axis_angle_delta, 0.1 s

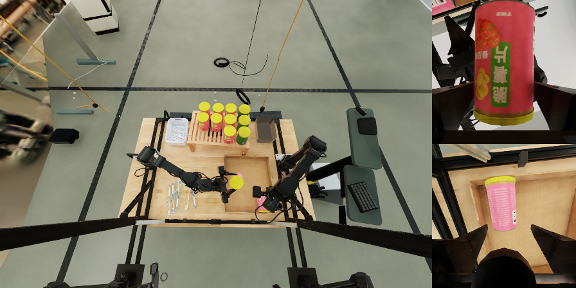R -212 -284 107, -6 8 -100, 11 99 7, 79. L -155 -103 232, 18 -98 -12, 93 13 34, 69. Camera -287 -8 1014, 40 2 -91, 1 -100 -1

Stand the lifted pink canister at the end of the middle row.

right position: -0.3 -0.1 -0.1; rotation: -0.52 -0.49 0.70 1.9; gripper: 8.0
left position: 0.1 0.2 0.2; rotation: -0.10 0.49 0.87 1.3; gripper: 5.8
